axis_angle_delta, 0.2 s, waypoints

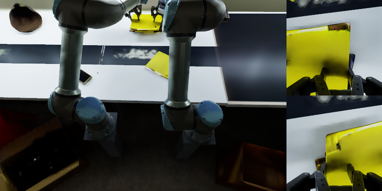R 743 -41 87, 5 21 -98, 21 95 22, 49. L 764 118 88, -1 -22 -98, 2 98 -22, 49. Camera -338 1 970, 49 3 -87, 4 -100 -2

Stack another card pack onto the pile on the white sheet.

right position: 1.1 0.3 -0.9; rotation: 0.34 0.05 -0.94 0.6; gripper: 4.8
left position: 1.4 -0.3 -0.7; rotation: -0.38 -0.02 -0.92 1.2
